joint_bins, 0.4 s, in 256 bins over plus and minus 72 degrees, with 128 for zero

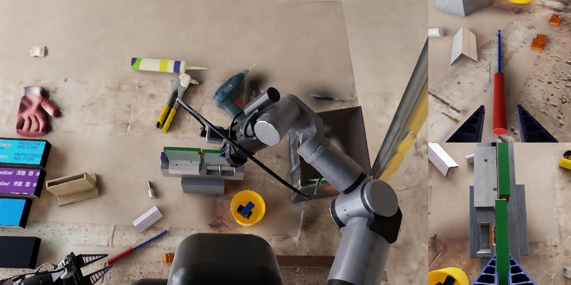R joints -79 -44 47 -82 -92 80 -127, 451 -15 223, 4 53 -85, 100 -3 3, 10. L joints -12 83 -90 -76 -147 73 -97, 165 328 40, 46 -82 -34, -86 -50 3, 35. Camera 55 -18 1173, 41 2 -91, 2 -100 -1

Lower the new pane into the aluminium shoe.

129 128 128 127 128 127 129 78 128 128 128 128 128 128 128 90
